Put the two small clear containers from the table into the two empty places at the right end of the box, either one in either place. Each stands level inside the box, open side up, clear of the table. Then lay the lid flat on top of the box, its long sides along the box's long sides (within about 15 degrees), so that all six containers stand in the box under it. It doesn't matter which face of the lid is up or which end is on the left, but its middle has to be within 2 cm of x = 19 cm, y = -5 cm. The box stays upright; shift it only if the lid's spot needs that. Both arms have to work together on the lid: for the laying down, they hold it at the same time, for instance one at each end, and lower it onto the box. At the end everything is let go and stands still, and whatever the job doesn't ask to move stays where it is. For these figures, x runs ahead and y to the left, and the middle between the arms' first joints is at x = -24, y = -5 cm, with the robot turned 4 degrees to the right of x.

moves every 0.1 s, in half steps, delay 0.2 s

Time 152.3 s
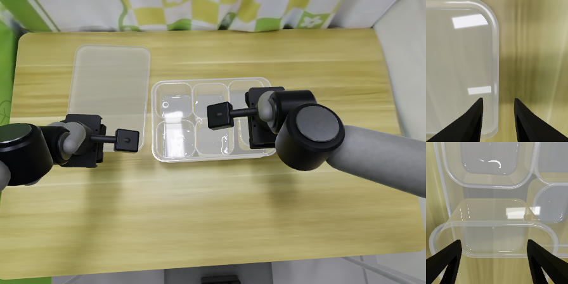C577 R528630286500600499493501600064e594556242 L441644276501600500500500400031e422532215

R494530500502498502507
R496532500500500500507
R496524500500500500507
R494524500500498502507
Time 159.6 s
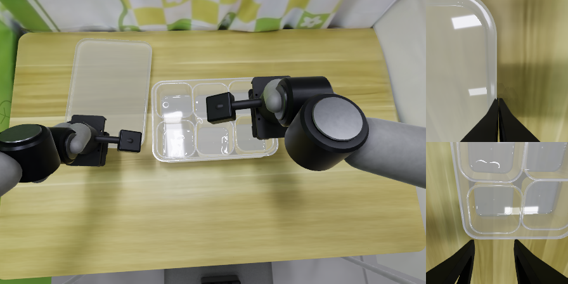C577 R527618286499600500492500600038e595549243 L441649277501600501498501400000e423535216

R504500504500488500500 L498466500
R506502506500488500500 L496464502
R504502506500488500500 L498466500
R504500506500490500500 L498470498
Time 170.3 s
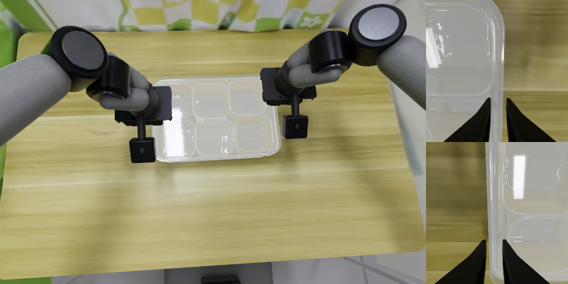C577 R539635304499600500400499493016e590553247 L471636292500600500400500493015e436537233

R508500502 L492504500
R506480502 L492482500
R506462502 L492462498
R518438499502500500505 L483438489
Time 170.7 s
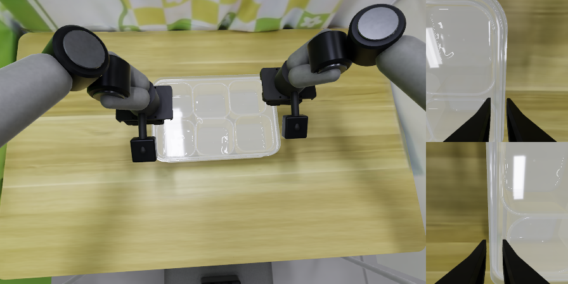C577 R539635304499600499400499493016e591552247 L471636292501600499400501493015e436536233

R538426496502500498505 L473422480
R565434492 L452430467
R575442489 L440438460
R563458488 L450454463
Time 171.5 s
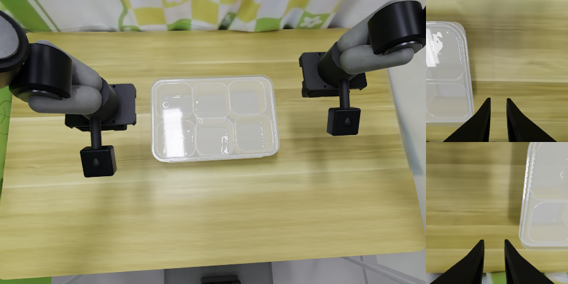C577 R552616302499600500400499492020e601539242 L459617284499600500400499492015e428522222

R506506492 L506498494
R504504494 L506498494
R504504494 L506498494
R504504496 L504496496
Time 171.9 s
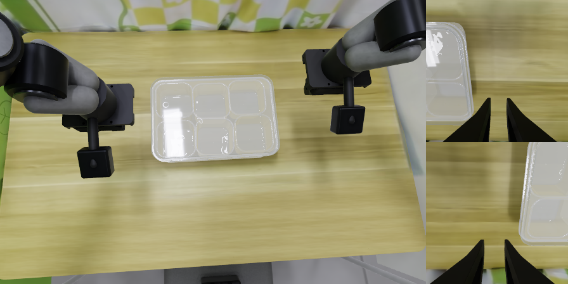C577 R552615302498600501400499492020e602539241 L458617284499600500400499492015e428522222

hold
hold
hold
hold
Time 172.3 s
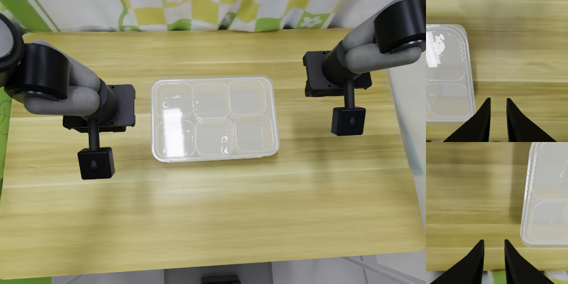C577 R553615301499600500400499492020e602539241 L459616283500600500400500493015e428521221

hold
hold
hold
hold
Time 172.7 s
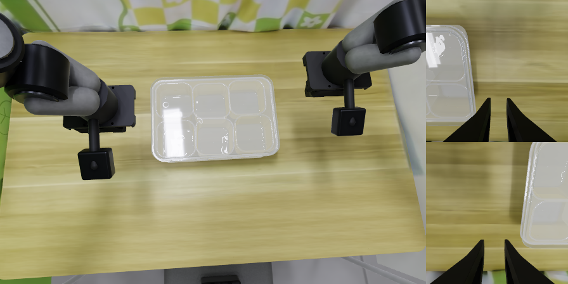C577 R553615301499600500400499492020e602539241 L459616283500600499400500493015e428521221

hold
hold
hold
hold
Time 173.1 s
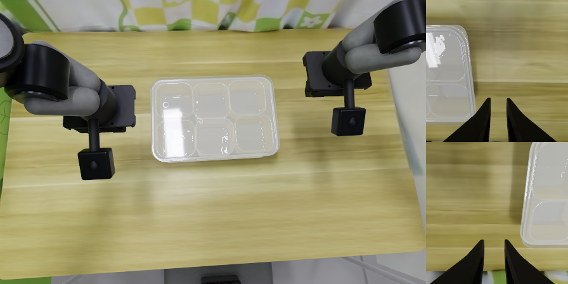C577 R553615301499600500400499492020e602539241 L459616283500600499400500493015e428521221

hold
hold
hold
hold
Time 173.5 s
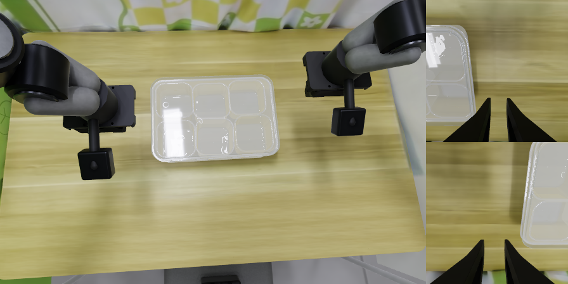C577 R553615301499600500400499492020e602539241 L459616283500600499400500493015e428521221

done
